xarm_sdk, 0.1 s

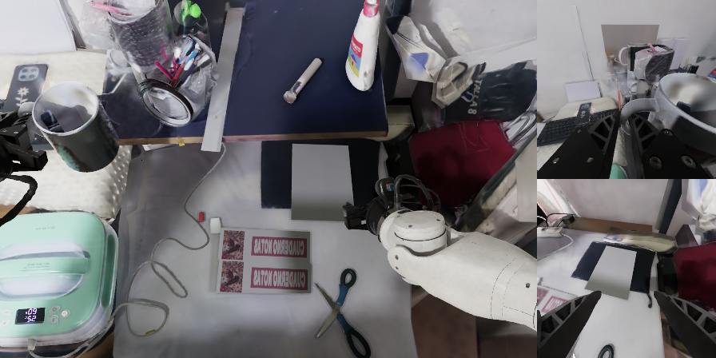R 509 -199 162, 65 16 -74, 24 -97 1, 82. L 467 339 506, 88 -14 -45, -16 -99 -1, 10. Camera 102 -8 1051, 46 1 -89, 3 -100 0
right.set_servo_cartesian([508.7, -199.4, 161.6, 179.5, -42.1, 14.3])
right.set_gripper_position(842)
left.set_servo_cartesian([467.1, 339.0, 505.6, -178.9, -63.1, -10.2])
left.set_gripper_position(107)

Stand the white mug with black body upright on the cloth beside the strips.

right.set_servo_cartesian([508.5, -199.2, 161.7, 179.4, -42.2, 14.4])
right.set_gripper_position(850)
left.set_servo_cartesian([481.7, 329.2, 468.3, -179.8, -62.1, -11.4])
left.set_gripper_position(0)
